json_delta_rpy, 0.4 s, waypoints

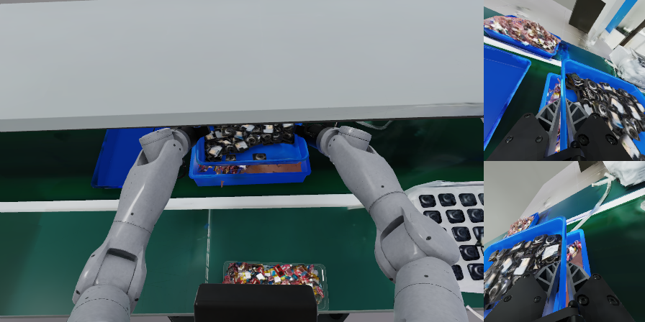R 708 -142 122, 73 37 -57, 7 -88 -48, 6. L 681 174 145, 78 -17 -60, 8 -93 36, 7. Camera -17 1 939, 59 4 -80, 2 -100 -3

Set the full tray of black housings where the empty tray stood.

{"right": {"position": {"x": -147.1, "y": -31.1, "z": 6.8}, "rotation": {"roll": -1.9, "pitch": -0.5, "yaw": -1.0}, "grip": 0.00}, "left": {"position": {"x": -139.0, "y": -30.2, "z": -5.5}, "rotation": {"roll": -2.1, "pitch": -0.3, "yaw": -0.9}, "grip": 0.00}}
